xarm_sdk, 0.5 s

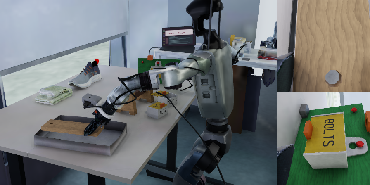R 305 -284 91, 99 -8 -15, 13 -16 98, 74. L 282 442 66, 62 16 -77, 25 -97 -1, 68. Camera -339 1240 549, 45 -83 -33, -88 -47 0
right.set_servo_cartesian([305.0, -283.8, 90.6, 98.4, -8.4, 84.2])
right.set_gripper_position(722)
left.set_servo_cartesian([282.3, 442.3, 65.9, -179.6, -39.5, 14.0])
left.set_gripper_position(662)

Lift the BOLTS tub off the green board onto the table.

right.set_servo_cartesian([299.3, -304.1, 82.4, 92.4, -2.4, 80.8])
right.set_gripper_position(732)
left.set_servo_cartesian([282.1, 442.2, 65.6, -179.6, -39.5, 13.9])
left.set_gripper_position(266)
